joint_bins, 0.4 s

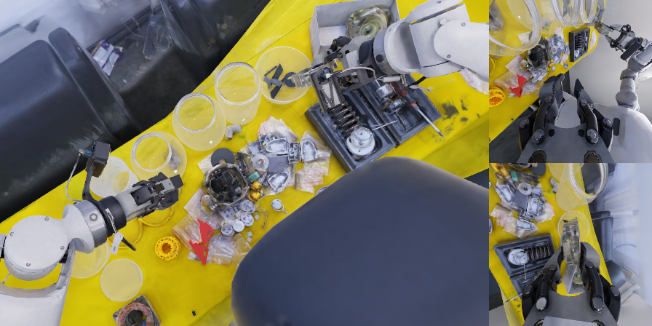R joints -113 0 116 -126 -39 -39 37, 379 -263 214, 40 40 -82, 91 -12 39, 28. L joints 43 -29 -41 -112 -40 19 -55, 346 92 234, 0 -84 -55, -3 -55 84, 17. Camera 198 37 979, 15 -10 -98, -55 -84 0

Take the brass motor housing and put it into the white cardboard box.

118 179 129 161 193 157 152 0 130 128 127 127 124 130 132 34
